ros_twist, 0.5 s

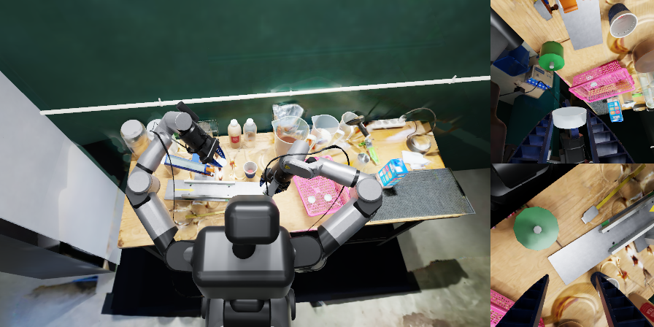R 324 -108 268, -1 33 -94, 51 82 28, 55. L 407 91 372, -17 -55 -82, 95 -30 1, 37. Camera -181 -18 1344, 51 1 -86, -1 -100 -2

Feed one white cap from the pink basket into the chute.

right_twist: {linear: {x: 0.000, y: 0.000, z: 0.000}, angular: {x: 0.00, y: 0.00, z: 0.00}}
right_gripper: {position: 0.056}
left_twist: {linear: {x: 0.084, y: 0.298, z: 0.056}, angular: {x: -0.26, y: -0.15, z: 0.58}}
left_gripper: {position: 0.022}
